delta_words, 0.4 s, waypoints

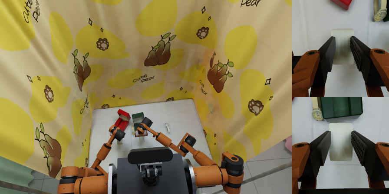R -74 1378 564, -4 96 28, 99 0 12, 35. L -251 1365 544, -2 98 21, 100 0 8, 26. Camera 1481, -2 82 57, 100 3 0

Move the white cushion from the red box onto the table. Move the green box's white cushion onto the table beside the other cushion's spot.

R right 4 down 41 near 36 cw 3 close 19 L right 0 tipaway 0 close 9
